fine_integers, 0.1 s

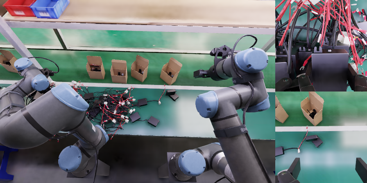R 375 -362 442, 49 1 -87, 0 -100 -1, 88. L 394 558 170, -1 0 -100, -7 -100 0, 54. Camera -91 -30 1015, 54 1 -84, 3 -100 1
37517,-36229,44176,-30270,97,-7907,8760,39374,55789,16953,31351,-1084,-81,5375

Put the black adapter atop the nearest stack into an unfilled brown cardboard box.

37517,-36229,44178,-30270,97,-7907,8760,39446,55883,17649,31375,-1074,-53,1326
